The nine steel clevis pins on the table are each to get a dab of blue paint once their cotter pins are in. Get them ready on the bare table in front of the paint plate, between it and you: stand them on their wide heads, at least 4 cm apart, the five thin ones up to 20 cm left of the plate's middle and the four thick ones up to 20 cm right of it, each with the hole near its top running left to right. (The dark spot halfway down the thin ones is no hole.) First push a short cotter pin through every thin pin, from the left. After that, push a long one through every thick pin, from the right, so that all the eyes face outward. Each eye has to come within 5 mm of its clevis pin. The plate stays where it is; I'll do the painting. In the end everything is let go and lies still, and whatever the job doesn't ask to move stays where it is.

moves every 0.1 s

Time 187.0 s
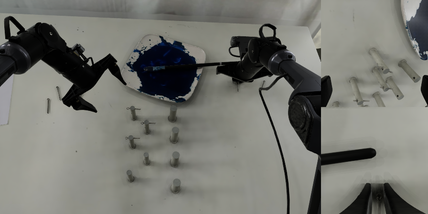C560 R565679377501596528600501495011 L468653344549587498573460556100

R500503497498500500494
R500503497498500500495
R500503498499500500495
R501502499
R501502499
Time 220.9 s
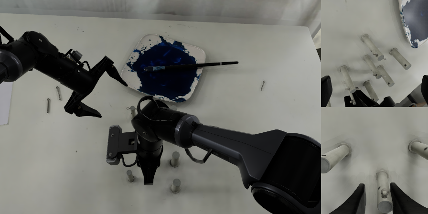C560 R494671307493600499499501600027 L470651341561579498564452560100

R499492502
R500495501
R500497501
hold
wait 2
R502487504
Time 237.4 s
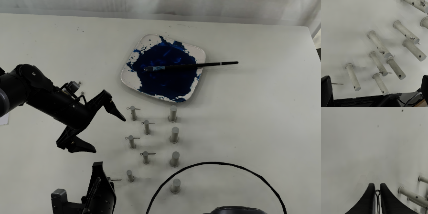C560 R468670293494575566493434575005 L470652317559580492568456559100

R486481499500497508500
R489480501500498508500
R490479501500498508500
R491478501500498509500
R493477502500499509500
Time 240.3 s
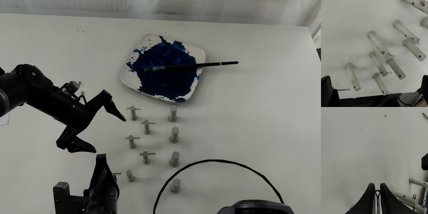C560 R468664295485574566497433574005 L470652317559580492568456559100

R505503501
R505503501
R505503501
R504502501
R502501501
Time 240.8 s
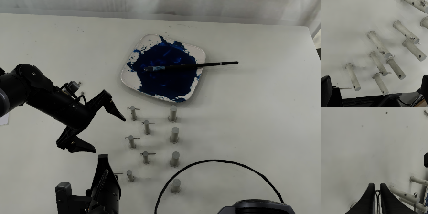C560 R469665296486574566496433574005 L470652317559580492568456559100

hold
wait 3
R502500500
R503500501
R504500501
R504500501
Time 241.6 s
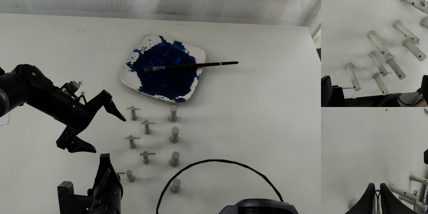C560 R471665296486574566496433574005 L470652317559580492568456559100

R504500500
R504500500
R504500500
R504500500
R502500500
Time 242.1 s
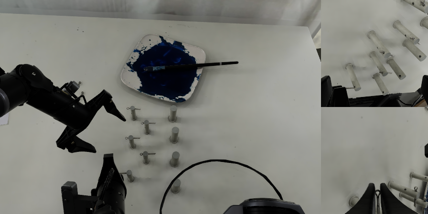C560 R472665296486574566496433574005 L470652317559580492568456559100

hold
hold
hold
R502500501
R503501501
R506501501
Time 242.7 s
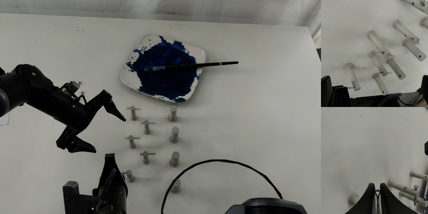C560 R473665296486574566496433574005 L470652317559580492568456559100

R507501501
R508500501
R508500501
R508500500
R509500500
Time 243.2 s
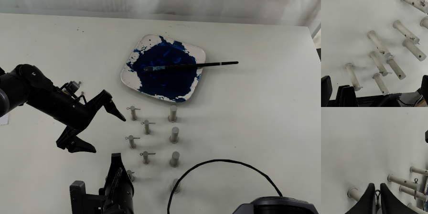C560 R477665296486574566496433574005 L470652317559580492568456559100

R509500500
R509500501
R506500501
R503500500
R501500500
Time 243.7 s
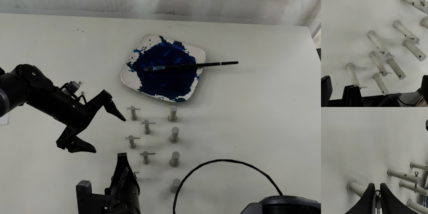C560 R479665296486574566496433574005 L470652317559580492568456559100

hold
hold
R500500500500500499514 L493504512503506504460
R500500500500500499512 L486507524507511508460
R500500500500500500506 L480510533510515511460
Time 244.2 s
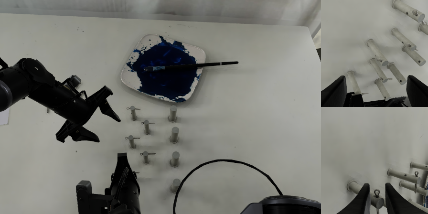C560 R479665296486574566496433574016 L469653322555583493573456552060

L477512534510517513460
R502487496498503501540 L475513534509518513471
R503474493497506503540 L474514534509518514488
R510469502493512505540 L474515533508518514500
R517471512490517506540 L474516534507518514500
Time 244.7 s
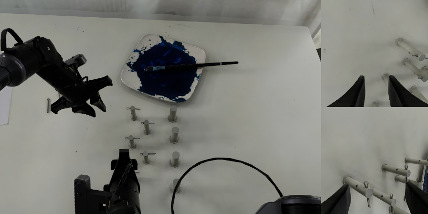C560 R481657296487576563505437577071 L461658337538592495590465526025

R522479520488519507537 L474517534506518514500
R525484525487521506520 L474517534506518515500
R517491517491514504506 L480512521504512511500
R516493516491513504500 L481512521504512511500
R518493518489515505500 L480515526504514512500
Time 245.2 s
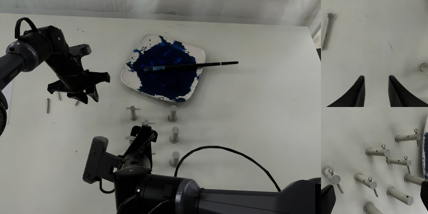C560 R489652305495584554529449581099 L453664349522597497597478506025

R513494514491512505500 L483512521503511510500
R515493516491513505500 L481514522502512511500
R516493518490514506500 L480516525503513512500
R512495514492511505500 L484513521502511510500
R514495516491512506500 L482518520502511510500
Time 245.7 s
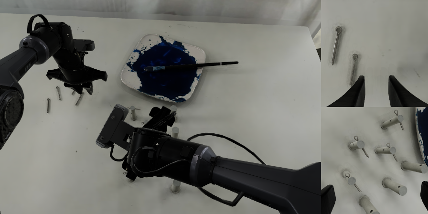C560 R495649313497589545548462579099 L447670359509600499599491489025

R516495518490514507500 L480522522502511511500
R512495514491511506500 L484519517502509509500
R514494517491512507500 L489511510501506506500
R516494520489514509500 L494503505501503503500
R520495524488517511500 L497499505
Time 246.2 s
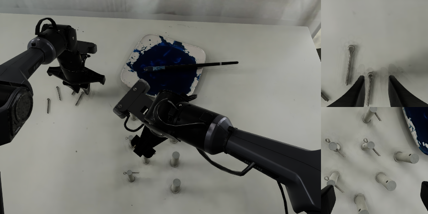C560 R503648321496594533566477572099 L443676363501600499598499481025

R521495526488517512500 L498499504
R520496525488517513500 L498500504
R519497526488516513500 L498500504
R519498527487516514500 L498500502
R519501527487516514500
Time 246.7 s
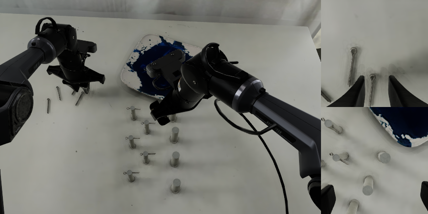C560 R512646333487597523583498555099 L442676364501600500598499480025

R519503527488515515500
R519504527488515515500
R519504529489515516500
R519504529490514517500
R519505530491514518500
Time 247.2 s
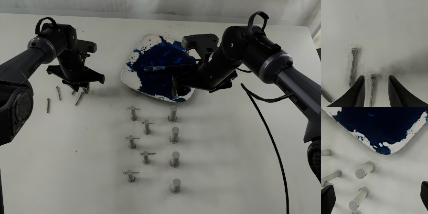C560 R524647346469594513592526530099 L442676364500600500598500480025

R519506531491513519500
R517508530492512519500
R515508527493510517500
R511507521494508515500
R508507516495506512500
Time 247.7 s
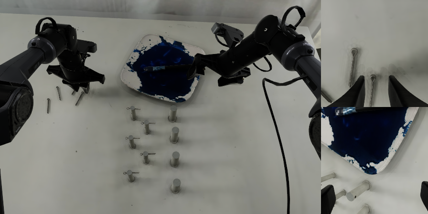C560 R532650357453587512588546511099 L442676364500600500598500480025

R505507513497504510500
R503506511497503508500
R502505509498502507500
R501504508498502506500
R501504507498502506500
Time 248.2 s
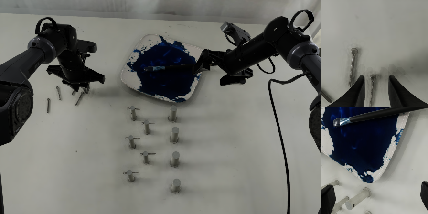C560 R535653362445583513584555503099 L442676364500600500598500480025

R501504506498502506500
R501504506498502506500
R500503505499501505500
R498501504499500503500
R497500502
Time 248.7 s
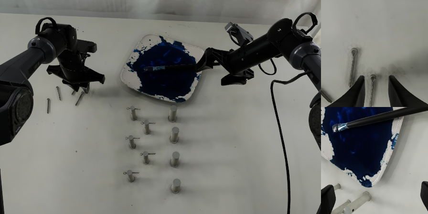C560 R537655364442581513581558500099 L442676364500600500598500480025

R497499501
R497500500
R497500500
R497500500
hold
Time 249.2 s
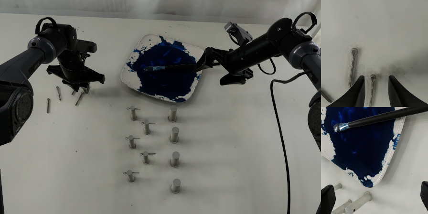C560 R536655364442580512581559500099 L442676364500600500598500480025

hold
hold
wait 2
L498504500
L497507499500501500500
L496509499500502500500
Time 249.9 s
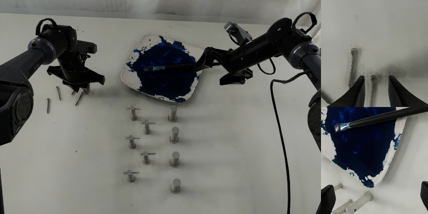C560 R536655364441580512581559500099 L442677364500600500598500479025

L497509499
L498509500
L498509500
L498509501500501500500
L498506500
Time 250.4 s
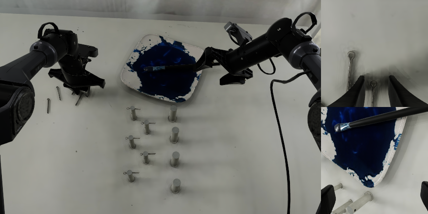C560 R536655364441580512581559500099 L442680363500600500597500477025

L498504500
L498504500
L498504500
L498504500
L498504500
L498504500500499500495
L498504500500499500495
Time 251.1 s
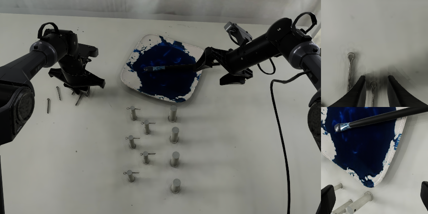C560 R536655364441580512581559500099 L442680364500600501597500476022

L498504500499499500495
L498504499499499500495
L498503499499499500495
L498503498499499500495
L498503498499500500495
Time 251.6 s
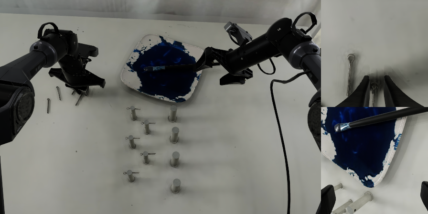C560 R536655364441580512581559500099 L442680364501600502597500476014

L498503498499500500495
L498503498499500500495
L498503498498500500495
L498503498498500500495
L498503498498500500495
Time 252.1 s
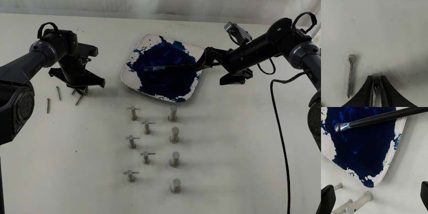C560 R536655364441580512581559500099 L442680364501600502597500477007

L498503497498500500495
L499503497498500500495
L499503497498500500507
L499503497
L499503497
L499503497
L499503497
L499503497
L499503497
L499502497
L499502497
L499503497
L499502497
L499503497
L499503497
L503480493500501501500
L506457488502503501500
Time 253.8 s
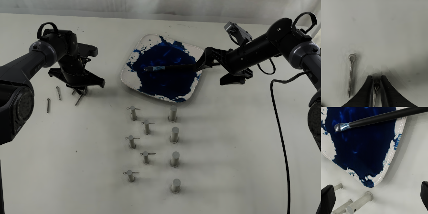C560 R536655364441580512581559500099 L442679363500600501597500476007

L518442481506508503500
L531430480510514504500
L544435481512519506500
L550445480511522507500
L548457481510521507500
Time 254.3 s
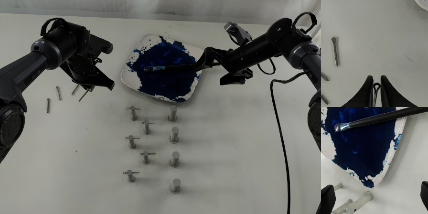C560 R536655364441580512581559500099 L454661356495599512590510457007

L545463483509520506500
L535469487507516504500
L535471488508515504500
L538471487508517505500
L533473489508514504500
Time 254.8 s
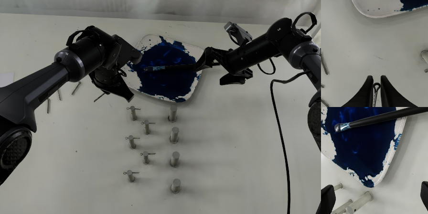C560 R536655364441580512581559500099 L468655350491597521576520439007

L537474488508515504500
L540473489509516504500
L535474491508515503500
L539474491509515503500
L542474491510516503500
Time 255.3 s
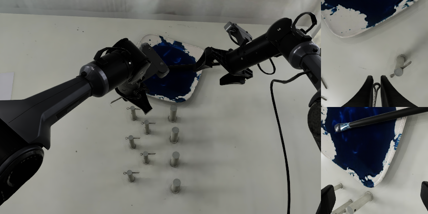C560 R536655364441580512581559500099 L482652346489595530560530426007

L538475492510514502500
L541478491509515502500
L544480491510516502500
L542481493509515502500
L545483493510515502500
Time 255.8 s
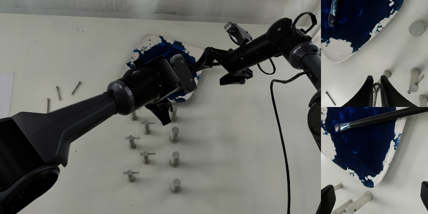C560 R536655364441580512581559500099 L497650342491591540542540418007

L547484493510515502500
L546485493510515502500
L548487493510514501500
L548489493511514501500
L550490494511514501500
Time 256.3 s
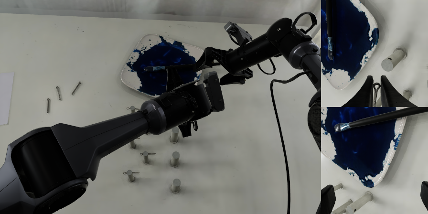C560 R536655364441580512581559500099 L513653339494586550521550416007

L538487495509510499500
L536492497508509499500
L538497498508509499500
L543501499509510500500
L534496498507507499500
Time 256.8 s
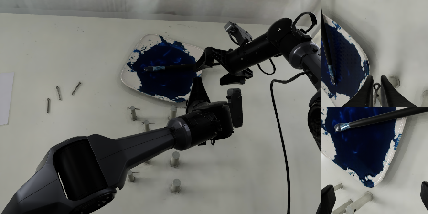C560 R536655364441580512581559500099 L526660339496582557508557418007

L529500499506505499500
L523502502504504499500
L520504503504503499500
L518502502504503499500
L517497502504502498500
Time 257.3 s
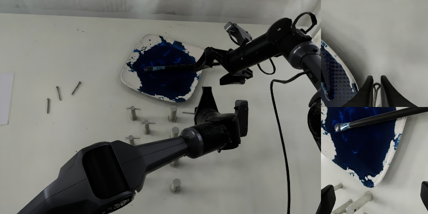C560 R536655364441580512581559500099 L531669340495581559502559419007

L516491501504502497500
L511485501503502496500
L507481502503501496500
L504479503503501496500
L505479501503501496500
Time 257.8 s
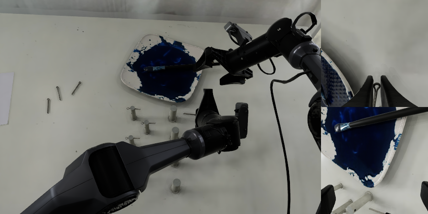C560 R536655364441580512581559500099 L532672340495580559500559420007

L502477502503501496500
L501475503503501495500
L500474504503500495500
L503474504503500495500
L505475502503500495500
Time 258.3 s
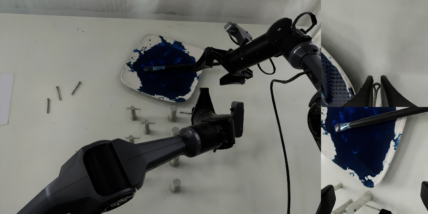C560 R536655364441580512581559500099 L530672341495581559500559419007

L507476501503500495500
L508476500503500495500
L508476500503500495500
L508476500503500495500
L507479500503500496500
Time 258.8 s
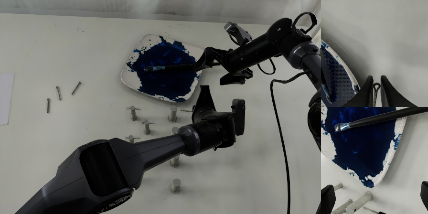C560 R536655364441580512581559500099 L530669342497580560501560420007

L505487500502500497500
L503493499
L502497499
hold
hold
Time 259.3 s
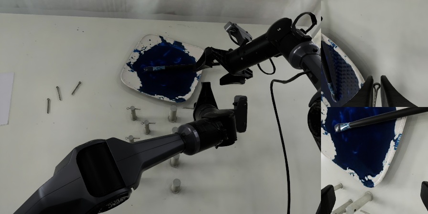C560 R536655364441580512581559500099 L531666342498579561503561421007

hold
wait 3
L499499500500498498500
L499497500500496495500
L499496500500495492500
L500496499500495491500
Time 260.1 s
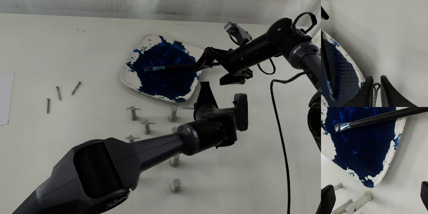C560 R536655364441580512581559500099 L532665342500579562509561421007

L500499500500496494500
L500501500500498497500
L496502500
L494502500
L492502500
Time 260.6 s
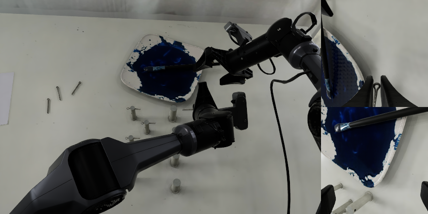C560 R536655364441580512581559500099 L531664341502579562514561422007

L492502501
L494501502
L495501503
L496502503
L496502503
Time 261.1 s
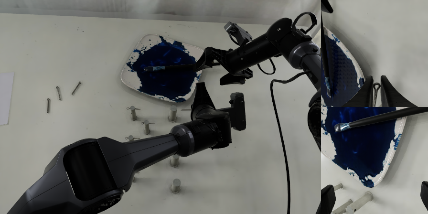C560 R536655364441580512581559500099 L530664341502579562513561422007

L497502503
L497502503
L497502502
L498501501
hold
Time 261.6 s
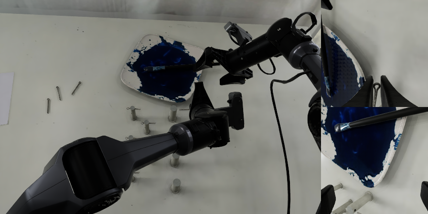C560 R536655364441580512581559500099 L529664341502579562514561422007

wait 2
L499500501
L497500502
L496500502
L495500501
L495500500
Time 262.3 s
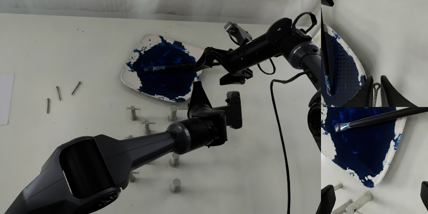C560 R536655364441580512581559500099 L528664342502579562514561422007

L496500500
L496500500
L496501500
L497501500
L498501501
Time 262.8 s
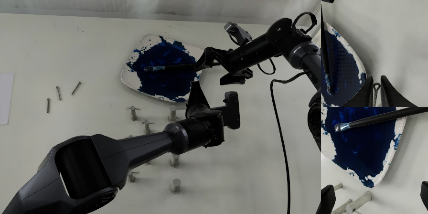C560 R536655364441580512581559500099 L527664342503579562513561422007

hold
L498501501
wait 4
L498500500
L497501500
L494501499
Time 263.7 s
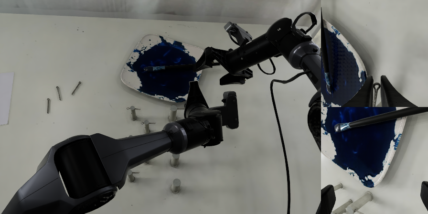C560 R536655364441580512581559500099 L526665342502579561513561422007

L493500500
L493499500
L493500500
L493500500
L493500500
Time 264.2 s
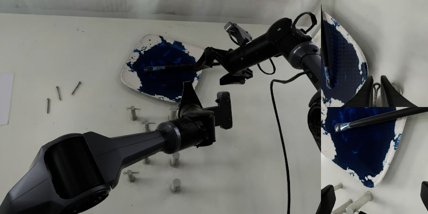C560 R536655364441580512581559500099 L522665342501579562514561422007

L493499500
L493499500
L495499500
L496499500
L495499500
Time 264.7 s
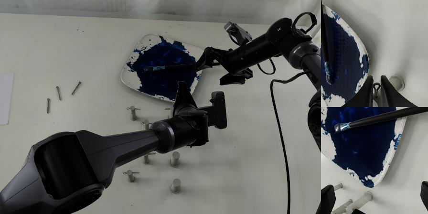C560 R536655364441580512581559500099 L519665342502579562514561422007

L497500500
L496500500
L495500500
L496500500
hold
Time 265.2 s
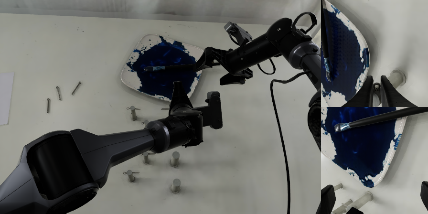C560 R536655364441580512581559500099 L516665342502579562514561422007

hold
hold
hold
L501500500500500500514
L501500500500500500511
